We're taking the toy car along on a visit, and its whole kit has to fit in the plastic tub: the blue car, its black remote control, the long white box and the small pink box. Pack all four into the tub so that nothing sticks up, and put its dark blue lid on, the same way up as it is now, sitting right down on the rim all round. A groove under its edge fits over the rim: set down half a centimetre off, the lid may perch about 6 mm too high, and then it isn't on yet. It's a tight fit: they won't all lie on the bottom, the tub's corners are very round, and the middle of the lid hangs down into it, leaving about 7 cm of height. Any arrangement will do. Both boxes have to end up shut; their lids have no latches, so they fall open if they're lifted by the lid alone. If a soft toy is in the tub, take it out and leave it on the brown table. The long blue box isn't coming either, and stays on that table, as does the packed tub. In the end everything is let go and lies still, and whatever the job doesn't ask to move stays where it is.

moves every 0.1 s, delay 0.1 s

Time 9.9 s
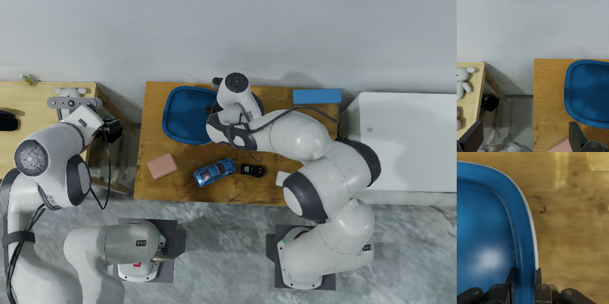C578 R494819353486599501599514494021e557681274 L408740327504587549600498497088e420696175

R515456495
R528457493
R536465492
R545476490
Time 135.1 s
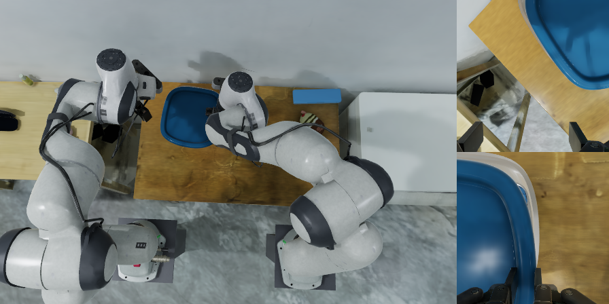C578 R495806346485599500599515496021e559675262 L423779347492600497572504431088e421667236

R487516513
R488513513
R490510513
R491508512
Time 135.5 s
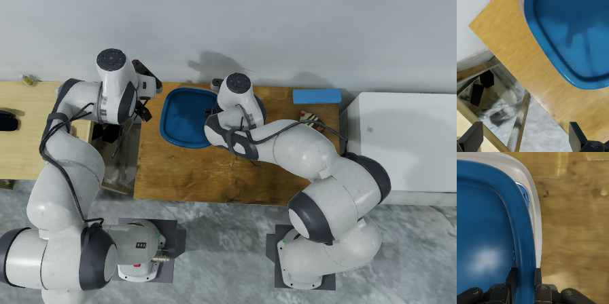C578 R494808346485599500599515496021e558676264 L423779347492600497572504431088e421667236

R492508512
R492507510
R495507508
R498504505
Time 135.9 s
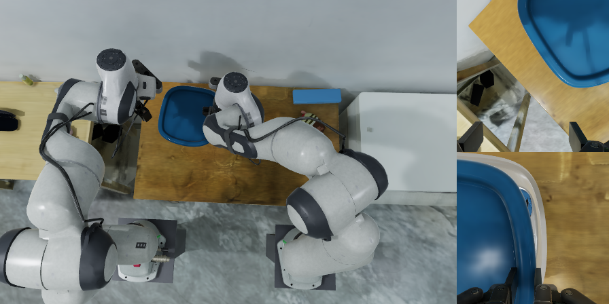C578 R492809348485599501599515495021e558677266 L423779347492600497572504431088e421667236

R501501503
R502499500
R502497498
R501497497
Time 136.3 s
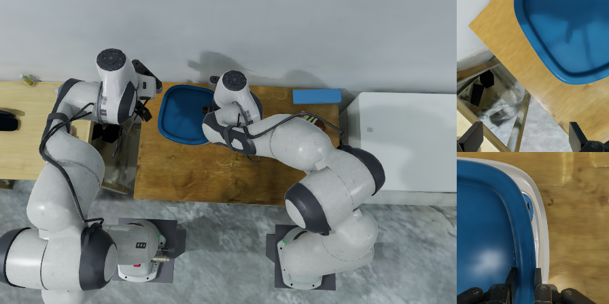C578 R491811350485599501599515494021e557678269 L423779347492600497572504431088e421667236

R502497497
R502497498
R503497498
R503497498
R503497498
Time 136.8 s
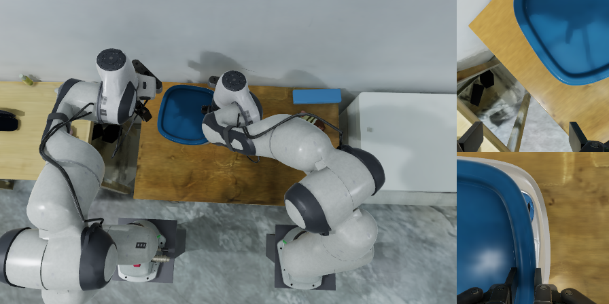C578 R491811350485599501599515494021e557678269 L423779347492600497572504431088e421667236

R503498498
R503500497
R503501496
R502501497
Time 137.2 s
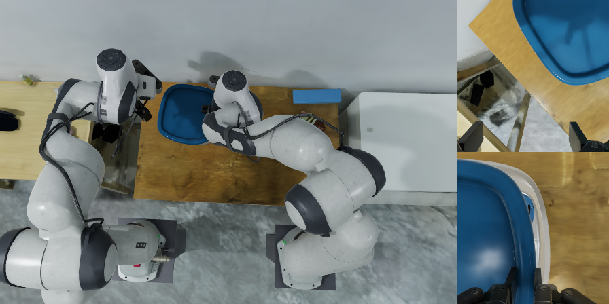C578 R491810350485599501599515494021e557678268 L423779347492600497572504431088e421667236

R501501498
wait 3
R504503504
R508507507
R508510508
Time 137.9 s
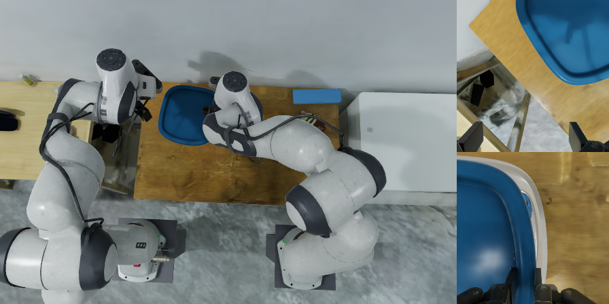C578 R492810349486599501599514494021e557677268 L423779347492600497572504431088e421667236

R506512507
R502514506
R499516505
R498517505
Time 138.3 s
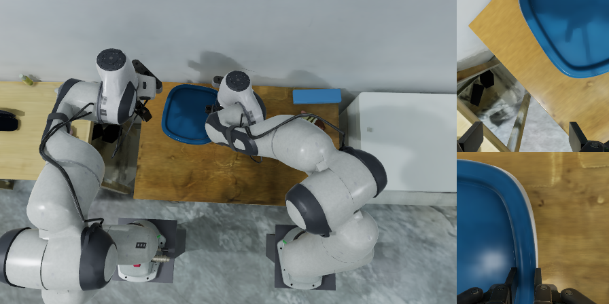C578 R495812350487599501599514493021e558678268 L423779347492600497572504431088e421667236

R497518505
R497518506
R497517506
R497516506
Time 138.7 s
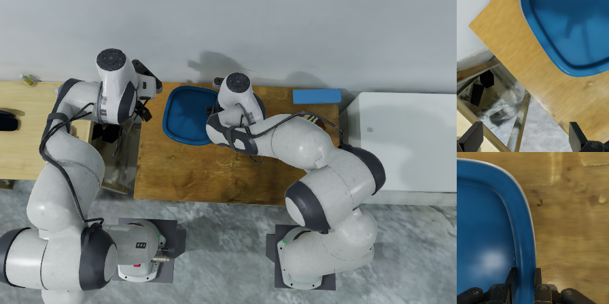C578 R495814350486599501599514493021e557678270 L423779347492600497572504431088e421667236

R496515506
R496514505
R496514505
R496512505
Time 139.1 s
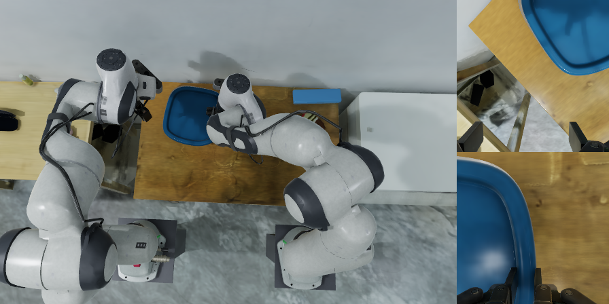C578 R495816350486599501599514493021e557679271 L423779347492600497572504431088e421667236

R496511505
R496510505
R496510504
R496510504
R496510504
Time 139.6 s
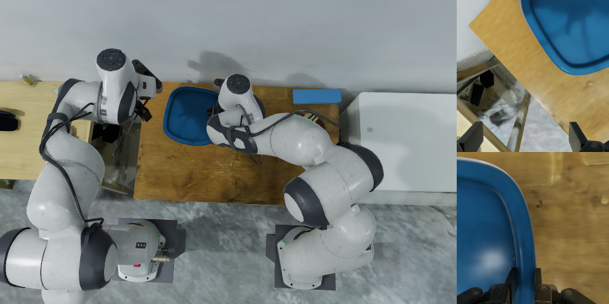C578 R495817350486599501599514493021e557680272 L423779347492600497572504431088e421667236

R497509504
R497507503
R499504502
R499502501
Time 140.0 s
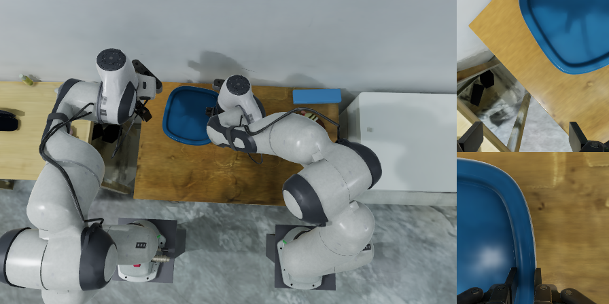C578 R494819351485599502599515493021e557680273 L423778347492600497572504431088e421667236

hold
hold
hold
hold
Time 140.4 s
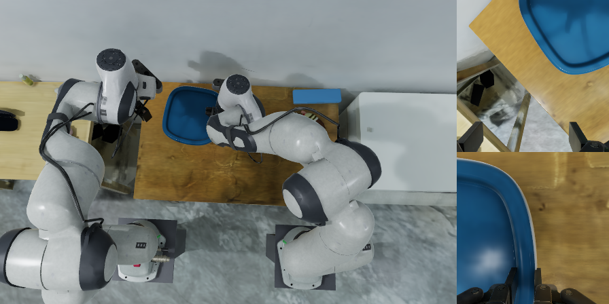C578 R494819351485599502599515494020e557681273 L423778347492600497572504431088e421667236

R500502500499500500514
R500502500499500500507
R500502499499500500516
R500502499500500500510
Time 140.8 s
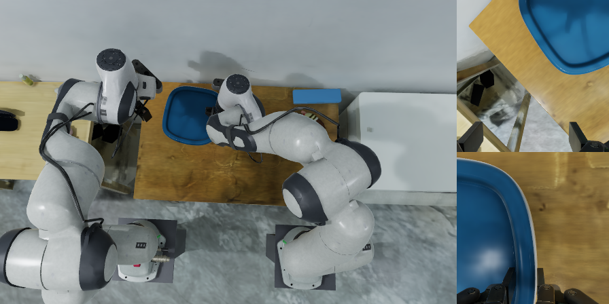C578 R494819351486599501599515495028e557681274 L423778347492600497572504431088e421667236

R500499501500501500507
R500497501
R500497500
R500498500
R500490499
R500482499
R498469499500500500540
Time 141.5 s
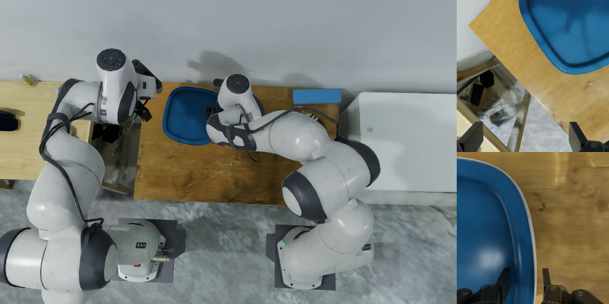C578 R494820352485599501599515494036e557681274 L423779347492600497572504431088e421667236

R497456499500501500540
R492441498500501500540
R487430497500501500538
R481424495500501501525
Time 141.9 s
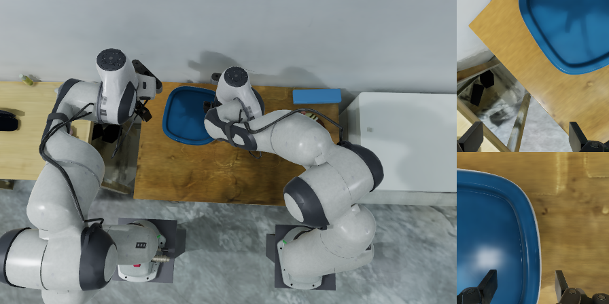C578 R493810354487599501599513496070e557679270 L423779347492600497572504431088e421667236

R479423494500502502512
R479428494500503502500
R480434494499503502500
R483448495499503502500
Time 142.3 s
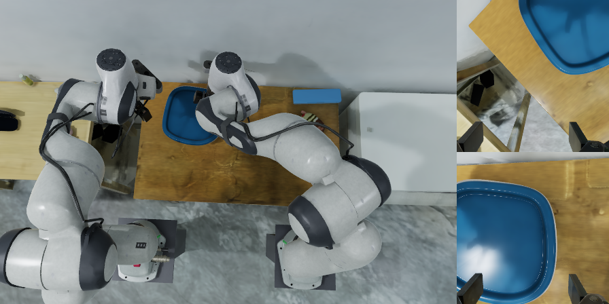C578 R488789354487599502599513497088e558675262 L423778347492600497572504431088e421667236

R486460495499503502500
R490477494498503502500
R493488493498502502500
R494494493498502502500
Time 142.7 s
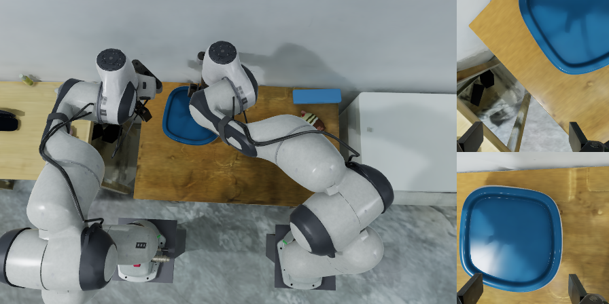C578 R486778355488599502599512496088e558673258 L423778347492600497572504431088e421667236

R494496493498502502500
R494496493498502502500
R494496493499502503500
R495496495499502502500
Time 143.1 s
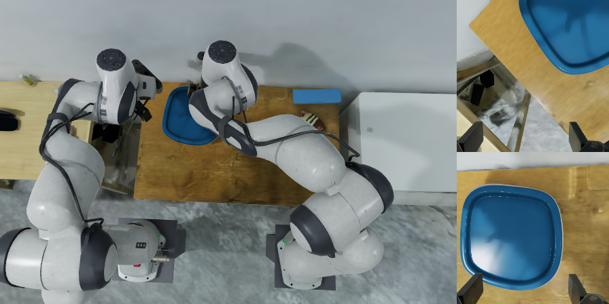C578 R485778354487599501599513496088e558673258 L423778347492600497572504431088e421667236

R498496497
R500496498
R502497499
R503498499
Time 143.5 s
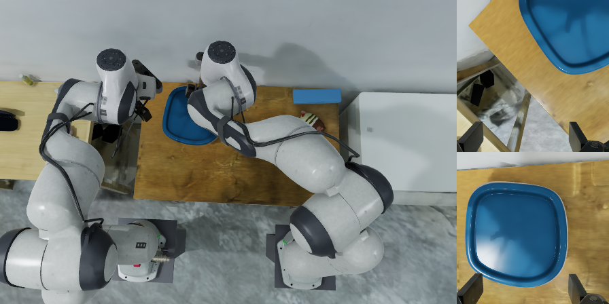C578 R483777353486599501599514494088e558673258 L423778347492600497572504431088e421667236

R503500499
R502501499
R502502499
R501502499
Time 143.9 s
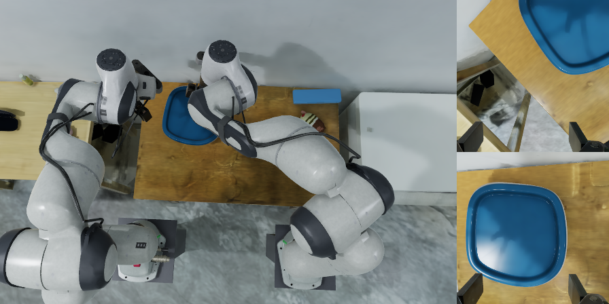C578 R484776354486599501599514494088e558673257 L423778347492600497572504431088e421667236

R501502499
R501502499
hold
hold
hold
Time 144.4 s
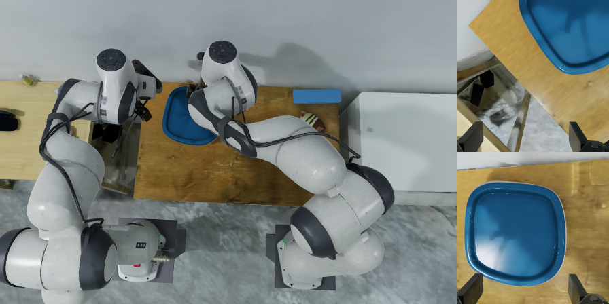C578 R484777353486599501599514494088e558673257 L423778347492600497572504431088e421667236

hold
hold
hold
hold
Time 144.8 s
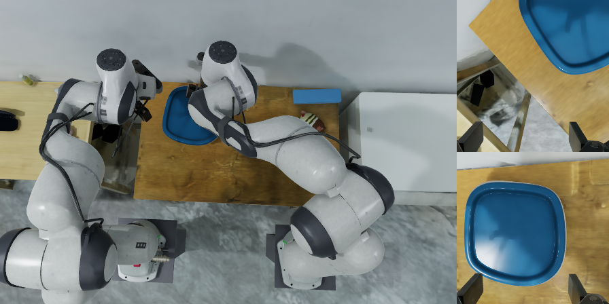C578 R484777353486599501599514494088e558673257 L423778347492600497572504431088e421667236

hold
hold
hold
hold
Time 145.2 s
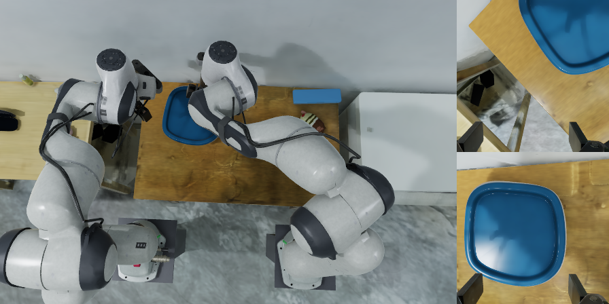C578 R484777353486599501599514494088e558673257 L423778347492600497572504431088e421667236

hold
hold
hold
hold
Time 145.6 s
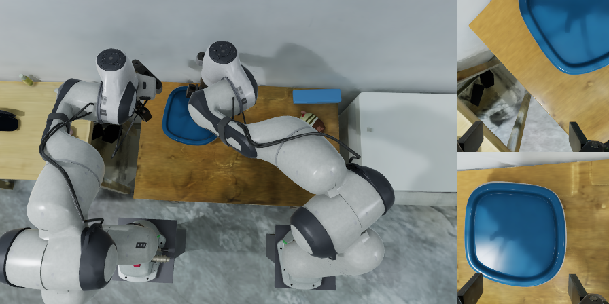C578 R484777353486599501599514494088e558673257 L423778347492600497572504431088e421667236

done
